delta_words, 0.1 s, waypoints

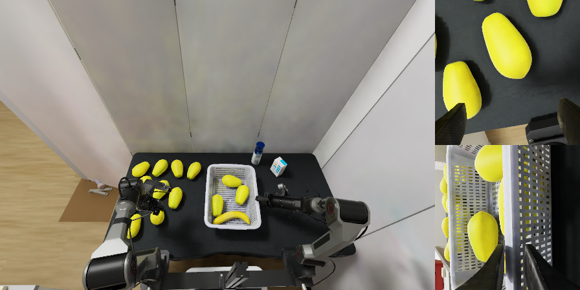R 227 873 391, -77 52 36, 55 83 -2, 14. L -277 805 307, -2 100 4, 97 3 -22, 79. Camera 977, 2 76 64, 100 -3 0

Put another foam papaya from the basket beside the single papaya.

R right 1 down 2 tipright 1 close 9 L right 68 up 13 away 24 tipnear 1 cw 4 tipright 3 open 1
